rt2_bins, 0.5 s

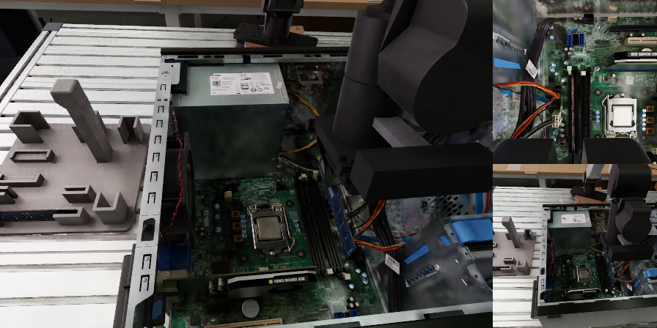R 431 172 93, 25 13 -96, 40 -91 -2, 1. Camera 669 120 388, -59 -15 -79, -31 95 5

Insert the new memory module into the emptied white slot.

0 128 128 128 128 128 128 255
